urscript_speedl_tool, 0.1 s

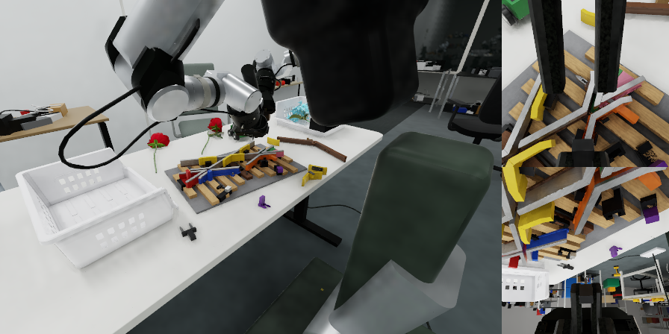R 21 264 852, -18 70 -70, 97 0 -25, 20. L 7 299 794, 18 74 65, 96 0 -27, 13. Camera 447, 0 48 88, 100 0 0

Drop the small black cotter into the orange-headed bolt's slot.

speedl(in_tool([-0.001, 0.001, 0.039, 0.03, -0.03, 0.01]), a=5) # right
rq_move(201) # right
speedl(in_tool([0.000, 0.000, 0.000, 0.00, 0.00, 0.00]), a=5) # left
rq_move(255) # left
